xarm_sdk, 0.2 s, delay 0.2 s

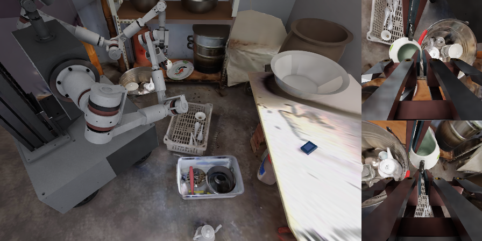R 531 23 427, 52 18 -84, 73 -60 32, 5. L 551 82 433, -22 -14 -97, -77 63 8, 5. Camera -87 -827 1166, 42 48 -77, 75 -66 0
right.set_servo_cartesian([530.8, 23.4, 427.3, 158.9, -26.2, 60.5])
right.set_gripper_position(59)
left.set_servo_cartesian([551.2, 82.4, 433.3, 175.1, -14.1, -128.0])
left.set_gripper_position(54)

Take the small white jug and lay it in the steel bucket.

right.set_servo_cartesian([530.9, 23.6, 427.7, 158.7, -26.4, 60.7])
right.set_gripper_position(298)
left.set_servo_cartesian([550.8, 83.0, 433.6, 175.2, -14.4, -128.0])
left.set_gripper_position(0)
